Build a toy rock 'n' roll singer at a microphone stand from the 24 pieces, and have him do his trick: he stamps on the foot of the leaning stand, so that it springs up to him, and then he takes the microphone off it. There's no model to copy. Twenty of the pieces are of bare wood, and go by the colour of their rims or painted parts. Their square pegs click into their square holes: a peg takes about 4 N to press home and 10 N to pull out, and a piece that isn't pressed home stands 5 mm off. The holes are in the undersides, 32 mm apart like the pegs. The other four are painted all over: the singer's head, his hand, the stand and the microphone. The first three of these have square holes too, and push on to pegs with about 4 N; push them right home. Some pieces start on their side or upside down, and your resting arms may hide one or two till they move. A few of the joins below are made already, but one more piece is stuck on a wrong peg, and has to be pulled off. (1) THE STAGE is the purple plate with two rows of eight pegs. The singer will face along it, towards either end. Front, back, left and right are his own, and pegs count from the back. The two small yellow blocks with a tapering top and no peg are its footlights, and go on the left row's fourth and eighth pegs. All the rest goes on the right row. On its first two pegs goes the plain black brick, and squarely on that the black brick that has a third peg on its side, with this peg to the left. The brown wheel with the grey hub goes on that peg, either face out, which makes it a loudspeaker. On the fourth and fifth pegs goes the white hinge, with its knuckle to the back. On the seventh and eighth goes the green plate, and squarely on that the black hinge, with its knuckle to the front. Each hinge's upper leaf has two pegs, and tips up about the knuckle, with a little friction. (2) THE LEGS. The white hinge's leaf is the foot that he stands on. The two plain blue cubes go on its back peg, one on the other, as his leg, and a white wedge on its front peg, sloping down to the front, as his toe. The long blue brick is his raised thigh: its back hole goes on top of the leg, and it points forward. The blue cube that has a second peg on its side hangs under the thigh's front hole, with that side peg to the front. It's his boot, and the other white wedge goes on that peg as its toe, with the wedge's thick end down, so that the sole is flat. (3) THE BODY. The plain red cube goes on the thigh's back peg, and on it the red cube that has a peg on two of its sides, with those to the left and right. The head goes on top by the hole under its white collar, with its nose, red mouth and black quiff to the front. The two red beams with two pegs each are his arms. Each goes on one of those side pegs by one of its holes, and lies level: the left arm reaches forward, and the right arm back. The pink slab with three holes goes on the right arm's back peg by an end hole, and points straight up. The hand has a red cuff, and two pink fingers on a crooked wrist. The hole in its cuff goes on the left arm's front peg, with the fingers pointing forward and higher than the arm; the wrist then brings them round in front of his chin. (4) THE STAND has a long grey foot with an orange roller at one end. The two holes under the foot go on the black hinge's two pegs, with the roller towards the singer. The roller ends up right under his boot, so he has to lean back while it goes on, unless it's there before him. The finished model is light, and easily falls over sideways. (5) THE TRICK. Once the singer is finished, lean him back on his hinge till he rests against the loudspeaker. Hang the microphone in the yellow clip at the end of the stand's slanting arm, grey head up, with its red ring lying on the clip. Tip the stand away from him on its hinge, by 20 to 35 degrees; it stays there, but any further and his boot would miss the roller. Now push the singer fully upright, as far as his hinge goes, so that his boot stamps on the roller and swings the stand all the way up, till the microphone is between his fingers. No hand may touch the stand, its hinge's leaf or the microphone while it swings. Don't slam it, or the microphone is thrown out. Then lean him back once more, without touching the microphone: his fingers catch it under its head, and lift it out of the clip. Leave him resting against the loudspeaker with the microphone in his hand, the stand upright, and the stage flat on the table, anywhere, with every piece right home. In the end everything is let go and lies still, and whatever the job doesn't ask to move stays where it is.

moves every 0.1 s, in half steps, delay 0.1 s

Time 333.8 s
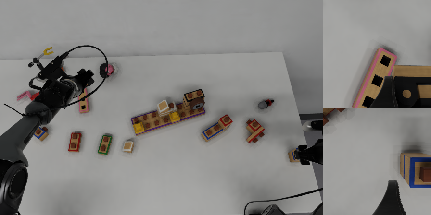C565 R616694303498597525600500506059 L438689356492584554574469559063

R506506498 L490526419469470476490
R506506500 L496526420469472476490
R504506500 L504524420469472474490
R504506500 L510524422469474472490
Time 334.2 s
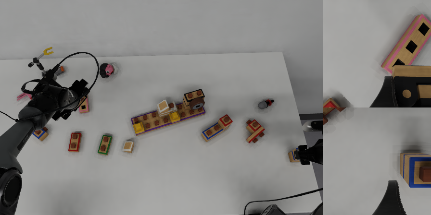C565 R616694303498597525600500506059 L437694343496593537559472575063

R504506500 L516522425469476472490
R504506500 L520520425469476470490
R504508500 L528516427467478470490
R504506500 L531512429467480468490
